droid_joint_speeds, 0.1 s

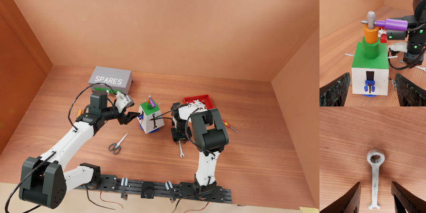R joints 22 111 63 -55 -2 9, 247 -150 14, -23 -6 -97, 21 -98 1, 41. L joints -10 65 40 -10 41 24, 303 92 221, 52 -74 -43, -82 -58 1, 60. Camera -132 -47 920, 55 3 -83, 9 -100 2

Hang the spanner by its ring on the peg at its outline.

[0.00, -0.01, 0.00, -0.01, 0.02, 0.00, 0.60, 0.00, 0.00, 0.00, 0.00, 0.00, 0.00, 0.36]
